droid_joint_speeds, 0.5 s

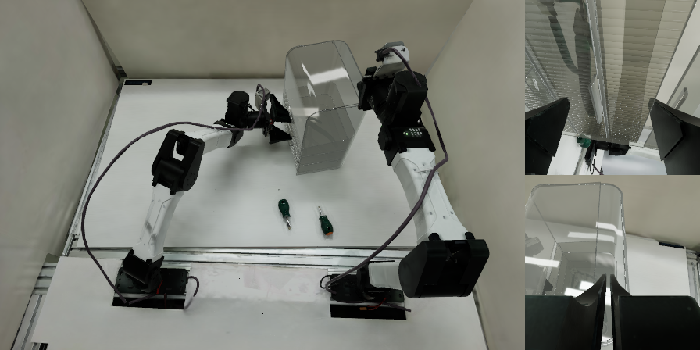R joints 3 79 73 -4 -9 -2, 449 -254 344, 96 20 -17, 21 -98 1, 4. L joints -25 146 104 27 54 -78, 481 -90 116, 19 -97 -15, 2 -15 99, 88. Camera -130 -24 913, 47 2 -88, 3 -100 -1

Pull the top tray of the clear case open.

[0.00, 0.00, 0.01, -0.01, 0.00, 0.00, 0.96, 0.01, -0.10, 0.12, -0.68, -0.09, 0.35, 0.00]
